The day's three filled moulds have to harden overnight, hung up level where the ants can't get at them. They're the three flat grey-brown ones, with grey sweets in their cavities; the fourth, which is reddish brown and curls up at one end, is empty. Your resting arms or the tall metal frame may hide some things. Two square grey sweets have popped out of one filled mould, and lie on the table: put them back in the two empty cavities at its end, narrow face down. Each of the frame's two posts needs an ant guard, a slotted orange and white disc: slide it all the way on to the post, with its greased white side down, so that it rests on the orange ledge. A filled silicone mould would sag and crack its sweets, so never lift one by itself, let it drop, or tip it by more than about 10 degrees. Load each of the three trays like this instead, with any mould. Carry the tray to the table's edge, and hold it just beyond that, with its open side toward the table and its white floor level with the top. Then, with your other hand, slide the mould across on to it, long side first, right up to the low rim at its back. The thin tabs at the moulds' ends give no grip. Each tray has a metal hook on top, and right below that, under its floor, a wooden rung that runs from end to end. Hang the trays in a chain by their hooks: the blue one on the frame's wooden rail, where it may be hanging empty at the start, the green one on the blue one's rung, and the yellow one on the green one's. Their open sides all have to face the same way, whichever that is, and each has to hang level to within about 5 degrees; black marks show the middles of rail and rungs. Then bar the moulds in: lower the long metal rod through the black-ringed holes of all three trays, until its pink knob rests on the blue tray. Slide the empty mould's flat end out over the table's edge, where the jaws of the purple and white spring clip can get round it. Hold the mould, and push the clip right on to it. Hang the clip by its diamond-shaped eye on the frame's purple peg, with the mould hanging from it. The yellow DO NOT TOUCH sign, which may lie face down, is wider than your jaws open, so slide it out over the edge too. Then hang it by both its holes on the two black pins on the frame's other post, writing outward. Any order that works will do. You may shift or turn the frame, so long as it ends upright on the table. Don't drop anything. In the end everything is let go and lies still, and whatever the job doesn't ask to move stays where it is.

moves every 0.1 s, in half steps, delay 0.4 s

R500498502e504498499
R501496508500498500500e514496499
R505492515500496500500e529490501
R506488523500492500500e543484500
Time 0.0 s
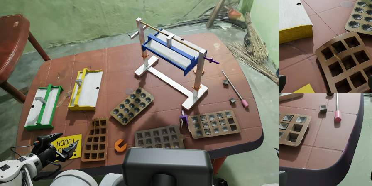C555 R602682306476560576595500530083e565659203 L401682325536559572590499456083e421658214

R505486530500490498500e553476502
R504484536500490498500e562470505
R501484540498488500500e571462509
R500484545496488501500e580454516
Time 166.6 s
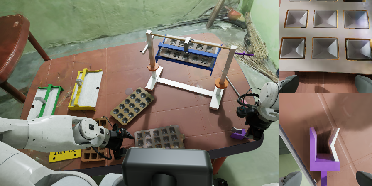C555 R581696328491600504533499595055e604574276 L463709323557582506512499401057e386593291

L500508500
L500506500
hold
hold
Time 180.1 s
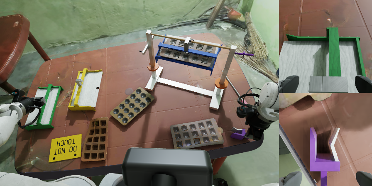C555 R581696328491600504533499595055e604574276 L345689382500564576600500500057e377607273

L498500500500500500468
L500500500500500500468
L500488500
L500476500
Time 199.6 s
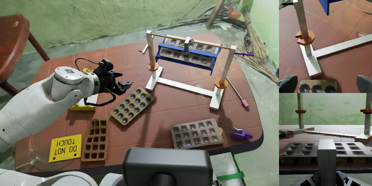C555 R539701286485503599599500515014e558631182 L467647369555564554569501428060e379600277

L588518512518552523500e552468582
L600530502519560527500e563472588
L609544486516568530500e578480594
L612558469512574532500e590488593
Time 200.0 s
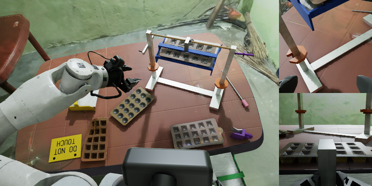C555 R539701286485503599599500515014e558631182 L477647373560564548551515416060e384595287

L606572456513576536500e601496587
L596580446511578539500e610506580
L585584440509580541500e615516571
L571584442510576543500e619524560
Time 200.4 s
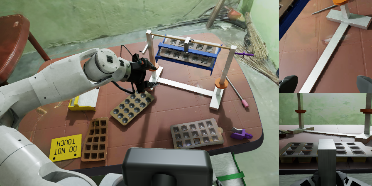C555 R539701286485503599599500515014e558631182 L498654371564572527503533406060e398589305

L557580445512572543500e618528546
L546572451511566541500e612532533
L537562459511558539500e606534521
L533550468512550534500e596532513
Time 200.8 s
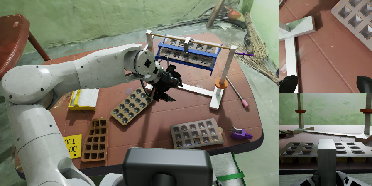C555 R539701286485503599599500515014e558631182 L517671360547588501441532426060e420591320

L528538477511544528500e582530505
L523528484510534523500e567526500
L518518489507524517500e548520497
L513510492504514509500e530512499
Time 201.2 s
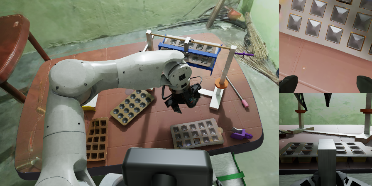C555 R539701286485503599599500515014e558631182 L525685351517598494408514464060e442597327

L508504497e512504500
hold
L501502496
L501502496
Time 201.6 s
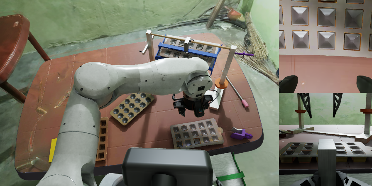C555 R539701286485503599599500515014e558631182 L529689348501600499401500486060e455601327

L501502496
L501502496
L501502496
L501502496
L501502496
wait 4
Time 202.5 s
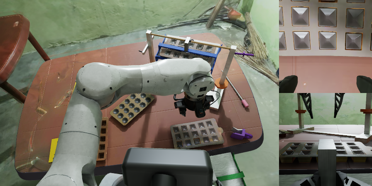C555 R539701286485503599599500515014e558631182 L529690348500600500401500488060e456601327

L500512500500500500523
L500524502500500500523
L501530506500500500513
L499528506
L499516504
L501516504
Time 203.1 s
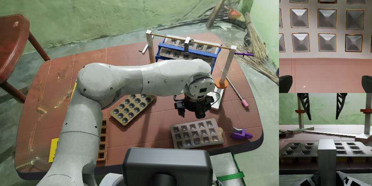C555 R539701286485503599599500515014e558631182 L529691347500600500401500488076e456602327

L503524508e510502498
L501530506e512506498
L497526509
L499516506
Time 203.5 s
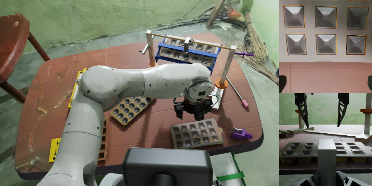C555 R539701286485503599599500515014e558631182 L529696348499600499401499488082e457605327

L501518504
L503522506
L498516502
L501514504
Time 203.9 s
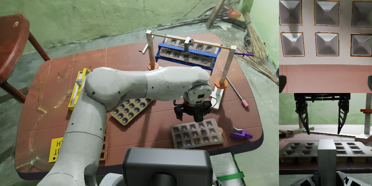C555 R539701286485503599599500515014e558631182 L529702349499600499401499488082e459606327

L501518504
L500516502
L500512502
L501514504
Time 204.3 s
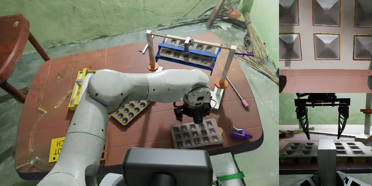C555 R539701286485503599599500515014e558631182 L529705349499600499401499488082e460608327

L500514502
L500510502
L501506504
L501506504
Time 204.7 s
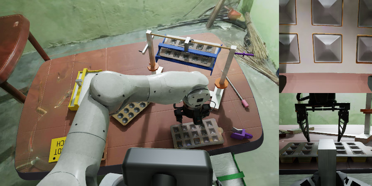C555 R539701286485503599599500515014e558631182 L529708349500600499401499488082e460610326

L501506504
L502504498
L503500493
L502500489
